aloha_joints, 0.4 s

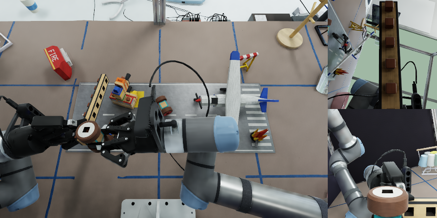R joints 20 -50 85 -1 105 26, 300 145 284, 1 98 -20, 96 -6 -27, 32. L joints -24 -99 -91 -217 -92 -122, 332 179 278, 23 -97 4, 26 10 96, 32. Camera 226 -18 691, 35 -1 -94, -1 -100 1
[-0.419, -1.731, -1.583, -3.784, -1.607, -2.128, 0.36, 0.342, -0.865, 1.486, -0.020, 1.832, 0.449, 0.36]

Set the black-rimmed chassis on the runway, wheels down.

[-0.420, -1.731, -1.583, -3.783, -1.606, -2.128, 0.00, 0.318, -0.862, 1.502, -0.060, 1.778, 0.437, 0.00]
